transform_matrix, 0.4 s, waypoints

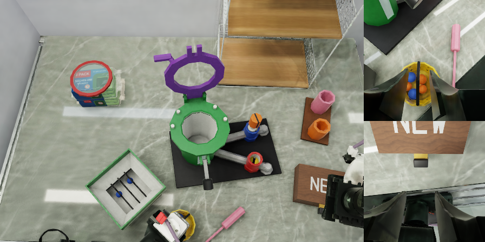R 131 -344 108, 24 -4 -97, -16 -99 0, 43. L 101 26 92, 71 -60 -37, -65 -76 1, 30. Camera 6 -4 869, 43 5 -90, 5 -100 -3
right matrix: 0.959 -0.159 0.236 0.131 -0.154 -0.987 -0.038 -0.344 0.239 0.000 -0.971 0.108; gripper: 0.043
left matrix: 0.288 -0.647 0.706 0.101 -0.235 -0.763 -0.602 0.026 0.928 0.008 -0.372 0.092; gripper: 0.030

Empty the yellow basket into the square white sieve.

right matrix: 0.958 -0.159 0.238 0.132 -0.154 -0.987 -0.040 -0.344 0.241 0.001 -0.971 0.108; gripper: 0.044
left matrix: 0.288 -0.647 0.706 0.100 -0.249 -0.763 -0.597 0.029 0.924 -0.004 -0.381 0.079
